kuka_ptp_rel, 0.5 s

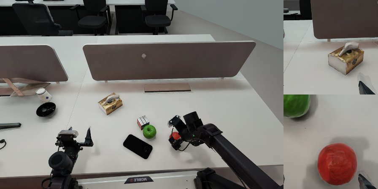R joints 19 56 41 -47 -8 -17, 217 -211 109, 36 26 -89, 59 -81 1, 86. L joints -6 2 1 0 -1 2, 248 285 173, 100 -8 -5, -8 -100 -2, 88. Camera -111 -1 820, 67 -4 -74, -6 -100 1

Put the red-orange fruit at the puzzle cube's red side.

R: PTP_REL {A1 -7.69, A2 -0.46, A3 0.70, A4 -4.29, A5 -3.68, A6 -9.29}
R: GRIP(87.8)
